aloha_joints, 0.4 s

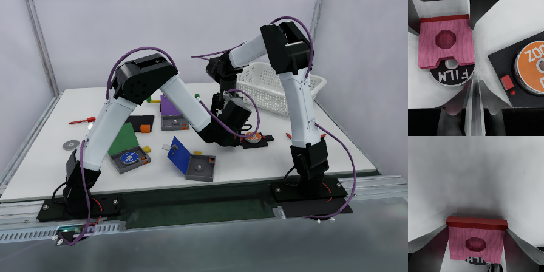R joints 27 116 83 -45 9 41, 356 -135 19, 23 -5 -97, -26 -97 -1, 62. L joints -72 126 70 23 -47 -27, 269 -142 19, 87 -31 -39, -33 -94 3, 12. Camera -575 52 607, 82 -9 -56, -11 -99 0
[-1.248, 2.207, 1.222, 0.407, -0.818, -0.463, 0.13, 0.468, 2.028, 1.442, -0.783, 0.160, 0.708, 0.68]

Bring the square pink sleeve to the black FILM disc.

[-1.207, 2.213, 1.235, 0.407, -0.856, -0.448, 0.13, 0.479, 2.006, 1.409, -0.823, 0.123, 0.711, 0.24]
